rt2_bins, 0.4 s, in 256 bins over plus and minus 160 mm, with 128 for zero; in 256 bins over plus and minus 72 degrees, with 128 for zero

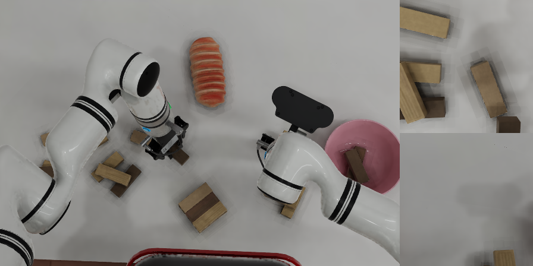R 341 -133 56, 31 -13 -94, -41 -91 0, 21. L 333 75 51, -11 -13 -98, 76 -65 0, 21. Camera 104 15 1061, 25 1 -97, 4 -100 0

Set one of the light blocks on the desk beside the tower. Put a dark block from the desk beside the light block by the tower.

0 129 128 129 128 128 128 255 121 111 104 128 128 115 186
